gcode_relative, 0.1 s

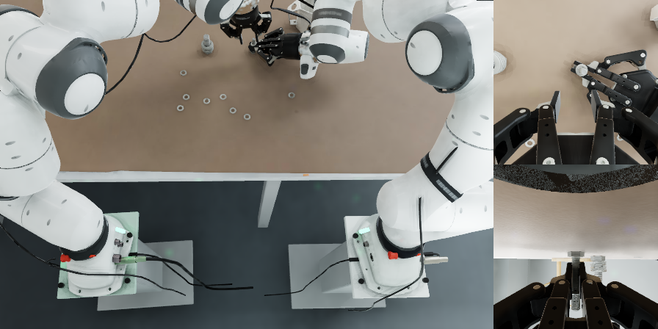R 558 -33 25, 33 85 -42, -93 36 -1, 10. L 527 -18 98, 12 -13 -98, 6 -99 14, 42. Camera -219 6 985, 37 -2 -93, 0 -100 2

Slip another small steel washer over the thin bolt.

T1 G91 G1 X0.0 Y0.0 Z0.0 A0.0 B0.0 C0.0 S0.0
T2 G91 G1 X-12.3 Y6.6 Z-4.2 A0.8 B0.6 C-0.1 S42.3
